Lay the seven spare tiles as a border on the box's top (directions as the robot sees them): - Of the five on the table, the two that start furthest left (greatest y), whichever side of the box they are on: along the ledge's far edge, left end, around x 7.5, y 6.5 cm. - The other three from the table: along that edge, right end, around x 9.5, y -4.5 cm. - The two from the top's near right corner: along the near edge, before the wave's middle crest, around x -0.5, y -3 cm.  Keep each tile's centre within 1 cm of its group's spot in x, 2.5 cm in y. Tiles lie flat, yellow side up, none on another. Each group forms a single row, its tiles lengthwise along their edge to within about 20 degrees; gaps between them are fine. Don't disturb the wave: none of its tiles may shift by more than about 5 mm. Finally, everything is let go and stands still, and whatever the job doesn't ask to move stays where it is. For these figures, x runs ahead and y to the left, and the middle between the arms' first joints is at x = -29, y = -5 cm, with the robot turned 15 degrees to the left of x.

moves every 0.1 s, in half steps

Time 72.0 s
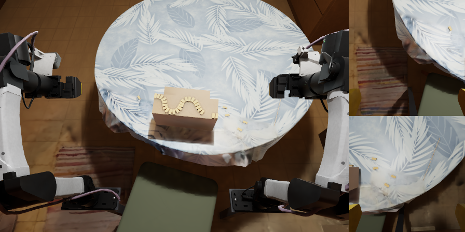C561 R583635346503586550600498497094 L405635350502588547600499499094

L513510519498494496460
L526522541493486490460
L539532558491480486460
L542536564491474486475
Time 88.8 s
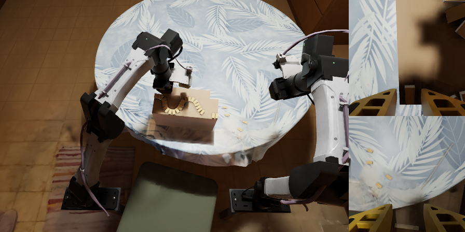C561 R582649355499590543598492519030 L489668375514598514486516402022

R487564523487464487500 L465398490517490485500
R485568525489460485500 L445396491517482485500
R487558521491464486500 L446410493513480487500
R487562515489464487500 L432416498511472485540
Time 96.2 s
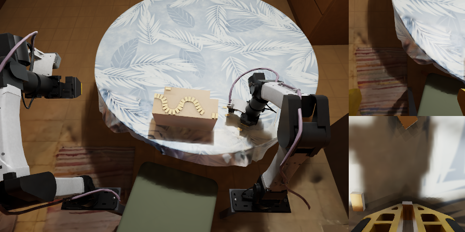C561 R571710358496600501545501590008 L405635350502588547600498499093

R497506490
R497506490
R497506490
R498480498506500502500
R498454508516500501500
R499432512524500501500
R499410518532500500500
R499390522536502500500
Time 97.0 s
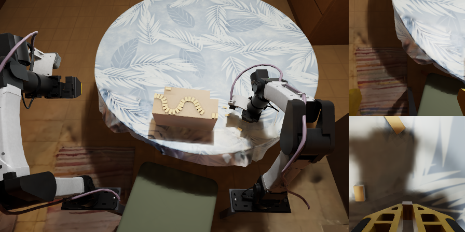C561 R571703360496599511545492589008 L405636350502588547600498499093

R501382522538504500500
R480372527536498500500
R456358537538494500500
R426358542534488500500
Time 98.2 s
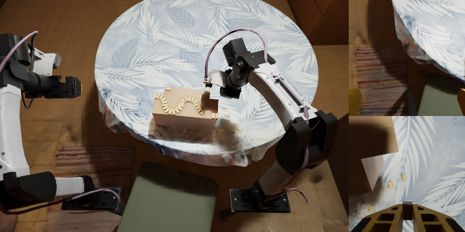C561 R540668369490595531527472592008 L405636350502588547600498499093

R446456507506494502500
R448462505504494500500
R442466503500494498500
R428468504500490498500
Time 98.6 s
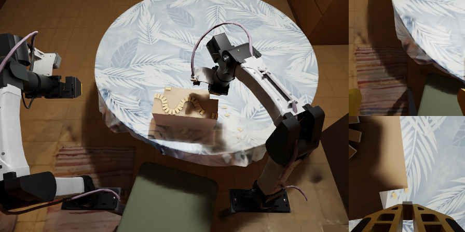C561 R531665370490595529522474594008 L405636350502588547600498499093

R442472503502494500500
R456482507500496498500
R468488508498498496500
R469492510498498496500
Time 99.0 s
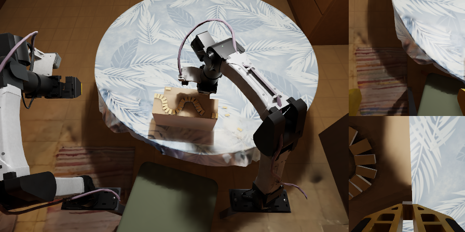C561 R521665370490596524516477596007 L405636350502588547600498499093

R472494508498500496500
R478488507500500498500
R484486507502500498500
R486484505
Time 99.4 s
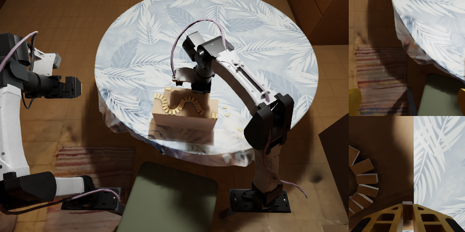C561 R517667371493598520514481597007 L405636350502588547600498499093

R486484505502500500500
R486486503500500498500
R488488505
R492486504
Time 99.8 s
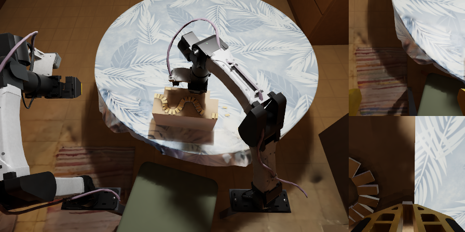C561 R514668371494598518513483598007 L405636350502588547600498499093

R498482502
R502478502
R502480502
R502480500
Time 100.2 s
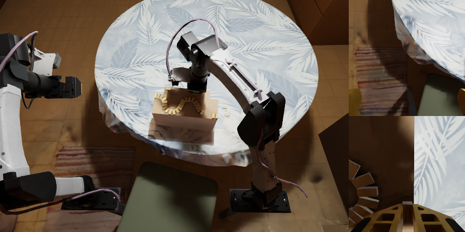C561 R514668372494598518514483598007 L405636350502588547600498499093

R502482500
R502486500
R502488500
R502488500
R500488498
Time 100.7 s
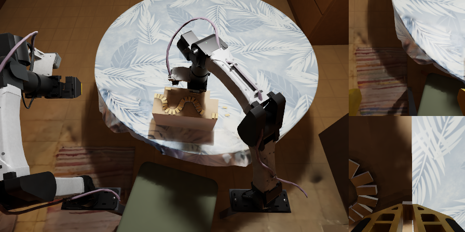C561 R514667372494598519514482597007 L405636350502588547600498499093

R500490498
R500492498
R502492498
R502492498
R502492498
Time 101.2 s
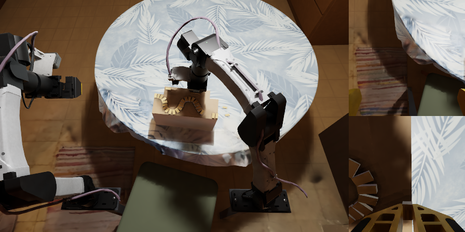C561 R514666372494598520514481597007 L405636350502588547600498499093

R502496500
R500500500
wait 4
R498510498496498498500
R496516496494498496500
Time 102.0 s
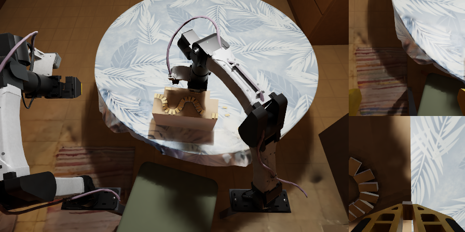C561 R514665372494598520514481597007 L405636350502588547600498499093

R494518494494498496500
R492524498494498496500
R492528500492500496500
R494534502492500494500
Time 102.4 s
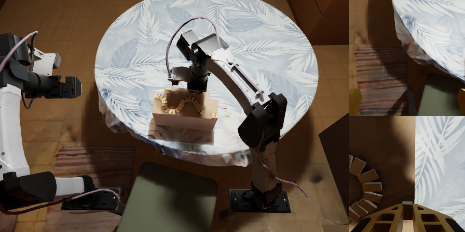C561 R514666371494598519513482597007 L405636350502588547600498499093

R494538504490500495500
R494536504492500494500
R494534504492500494500
R494530504494500496500
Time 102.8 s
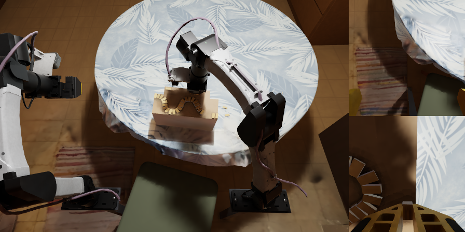C561 R514667371495598518513483598007 L405636350502588547600498499093

R494528504494500496500
R494528504494500496500
R494528504494500496500
R494524504494500496500
R496514502
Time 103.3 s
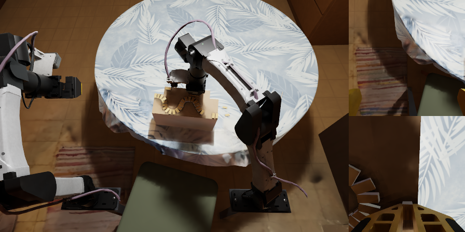C561 R513670371496599516513485598007 L405636350502588547600498499093

hold
hold
hold
R500502500500500500511
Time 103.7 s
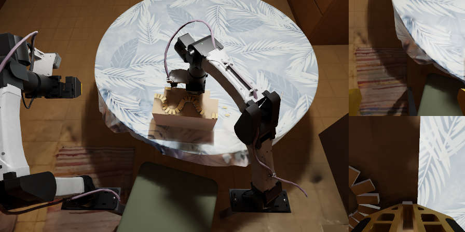C561 R513670371496599515513485598009 L405636350502588547600498499093

R500502500500500500510
R502502500500500500506
hold
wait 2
R504476496506500504505
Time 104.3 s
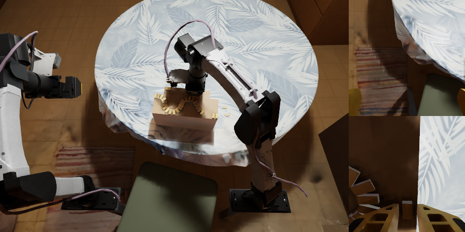C561 R513670371496599516513485598017 L405636350502588547600498499093

R506450494510500507505
R509430487515500509500
R511410483519500513500
R537402486523504517500
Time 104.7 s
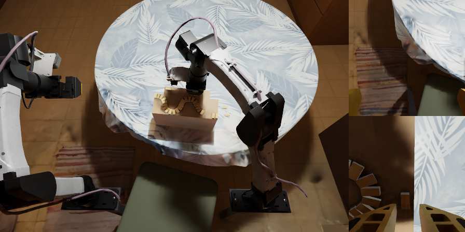C561 R513666371494598519513482597022 L405636350502588547600498499093

R561408488525510521500
R564432490519510517500
R580456491513514515508
R583476489511514513508
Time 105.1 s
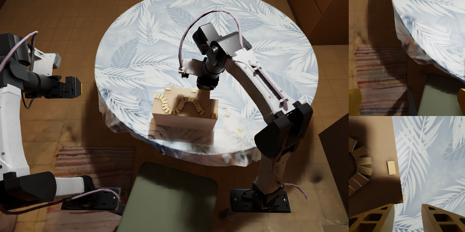C561 R523656371487594532523471593028 L405636350502588547600498499093

R591484485511514515500
R565478484511508511500
R563484478511506511500
R565500476511506511500
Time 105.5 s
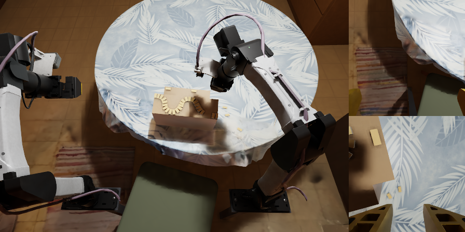C561 R533655371485591538531468589029 L405636350502588547600498499093

R582512471509512512500
R561502474507508510500
R552508473507506510500
R550522471507506510500
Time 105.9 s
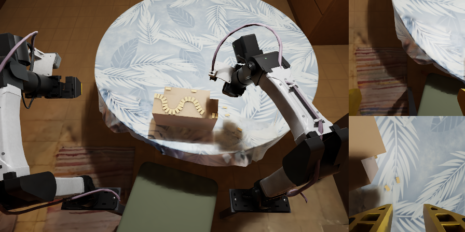C561 R543659369485589542539466585029 L405636350502588547600498499093

R566538466505508510500
R546522471504504508500
R538528472502502506500
R534538470502502506500
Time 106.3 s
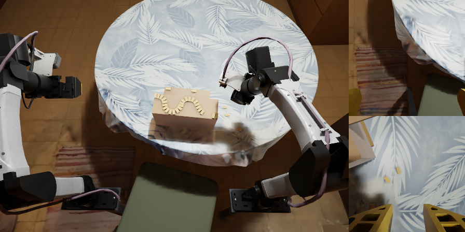C561 R553667365485588544546467582029 L405636350502588547600498499093

R546554463498506506500
R534536470498504506500
R526538472496502506500
R523546475496502506500
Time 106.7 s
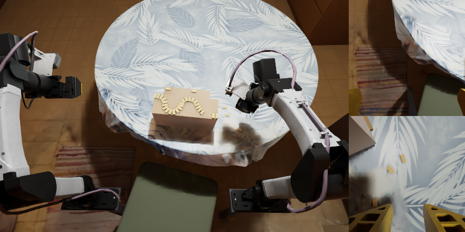C561 R559676361485589542551470581029 L405636350502588547600498499093

R528564466492502506500
R520544473494500504500
R512546473490500505500
R509554475488498507500
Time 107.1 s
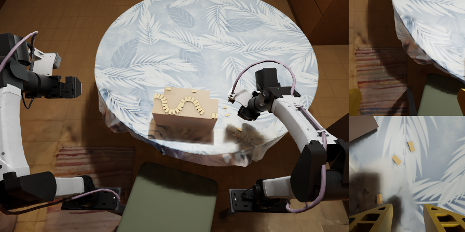C561 R562685358485591538553475581029 L405636350502588547600498499093

R512570469482500507500
R508562471484500505500
R502552474484498505500
R501542480486496505500
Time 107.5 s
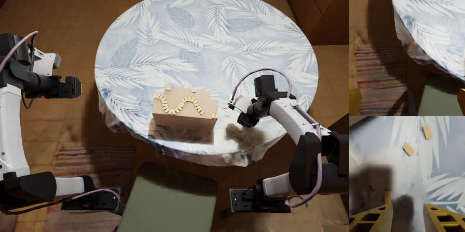C561 R563694355485594530554483582029 L405636350502588547600498499093

R501542480486496505500
R501538480486496505500
R499532482488498505500
R499526484490498505500
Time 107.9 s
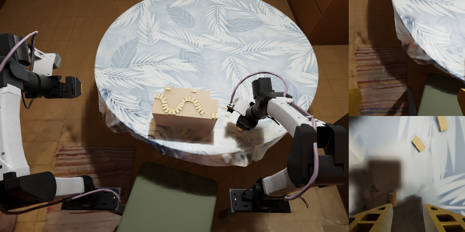C561 R563699353484596523554489583029 L405636350502588547600498499093

R499524484492498504500
R499522484492498504500
R499522484492498504500
R499522484492498504500
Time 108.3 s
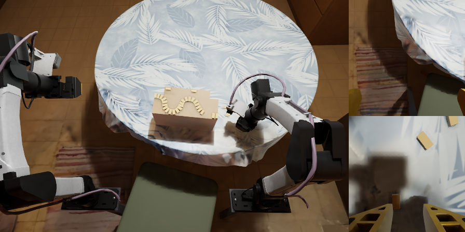C561 R563702352484597520554491584029 L405636350502588547600498499093

R499516486494498504500
R499512488
R499506490
R499506490
R499506490
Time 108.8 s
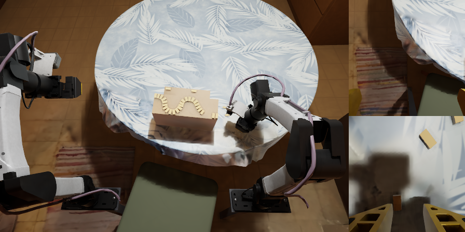C561 R563703352484597519554492584029 L405636350502588547600498499093

R499506490
R500504492
R500502496
hold
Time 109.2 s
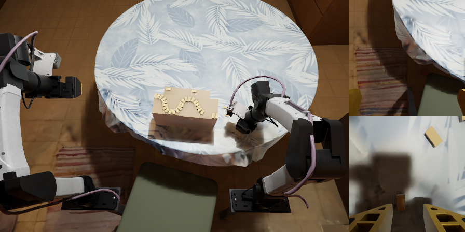C561 R563704351482597518553494584029 L405636350502588547600498499093

hold
hold
R502510494496500500500
R504518492492502500500
R503522490492502500500
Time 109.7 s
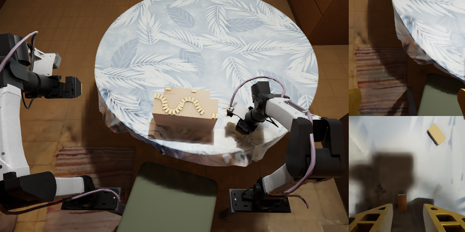C561 R563705350482597516553496585029 L405636350502588547600498499093

R501522490492502498500
R500518492492500498500
R500518494492500498500
R500518494492500498500
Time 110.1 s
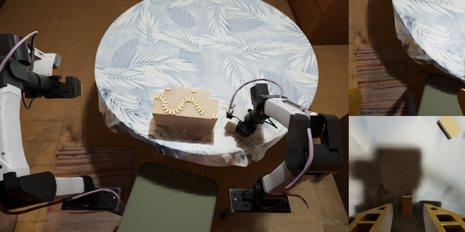C561 R563708348482598512554500584029 L405636350502588547600498499093

R500518494492500498500
R500512496494500498500
R500508498
R500504500
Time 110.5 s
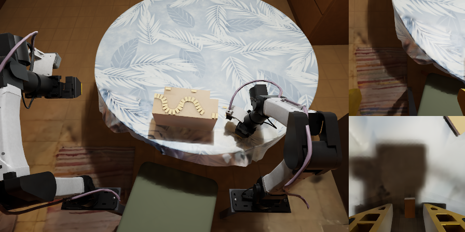C561 R563710348482598510554502584029 L405636350502588547600498499093

R500504500
R500504500
R500504500
R500504500
R500504500
R500504500
R500504500498500498477
R500504500498500498477
R500504498498500498491
